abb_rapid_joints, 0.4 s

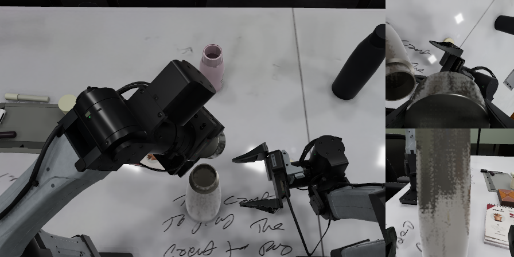R joints 18 88 14 62 -81 -13, 174 -60 147, -14 99 -3, 99 14 3, 97. L joints -53 85 111 -83 3 -96, 187 25 343, 28 -46 -85, 59 -62 53, 59. Camera -47 33 900, 42 2 -91, 2 -100 -1
T_ROB_R: MoveAbsJ [17.6,88.3,13.7,62.4,-80.6,-13.5], vmax, fine, tool0;
T_ROB_R: g_MoveTo 96.7;
T_ROB_L: MoveAbsJ [-53.5,85.3,110.7,-83.2,2.7,-95.9], vmax, fine, tool0;
T_ROB_L: g_MoveTo 58.8;

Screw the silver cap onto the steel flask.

T_ROB_R: MoveAbsJ [20.0,90.3,12.3,63.4,-79.2,-13.3], vmax, fine, tool0;
T_ROB_R: g_MoveTo 98.2;
T_ROB_L: MoveAbsJ [-55.0,87.9,112.4,-85.2,-3.8,-101.8], vmax, fine, tool0;
T_ROB_L: g_MoveTo 17.7;
